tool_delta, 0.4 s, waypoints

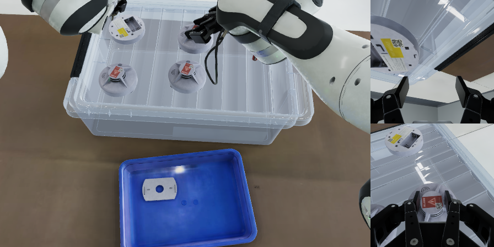R 16 674 673, -65 66 38, 51 1 86, 45. L -236 659 685, -26 87 42, -86 -1 -51, 72. Camera 910, -1 87 50, 100 1 0

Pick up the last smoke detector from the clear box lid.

R495498510500501499460 L500498502500500500499
